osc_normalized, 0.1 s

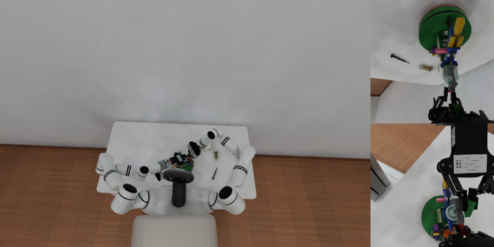R 344 -61 191, -7 41 -91, 83 54 18, 11. L 318 -25 235, 51 -71 -49, 83 55 7, 9. Camera -149 -22 1473, 50 0 -86, 1 -100 1

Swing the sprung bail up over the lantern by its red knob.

[0.000, 0.000, 0.000, 0.000, 0.000, 0.000, 0.72, 0.000, -0.001, -0.013, 0.000, 0.000, 0.000, 1.00]
